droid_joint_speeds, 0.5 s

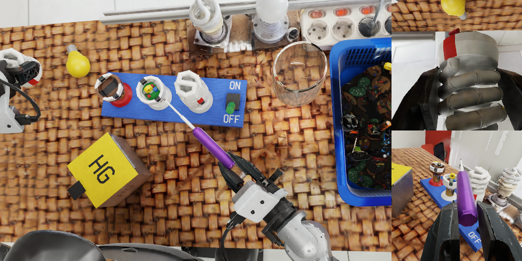R joints 46 -67 -15 -42 44 -21 19, 194 -129 184, 68 72 -14, 73 -66 19, 17. L joints -143 79 -125 14 39 -57 -28, 352 242 220, 56 5 -83, -5 100 3, 52. Camera 145 -202 853, 15 19 -97, 4 -98 -18

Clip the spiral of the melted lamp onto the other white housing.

[0.42, -0.03, -0.91, 0.14, 0.27, 0.39, 0.19, 0.97, 0.00, 0.00, 0.00, 0.00, 0.00, 0.00, 0.00, 0.49]
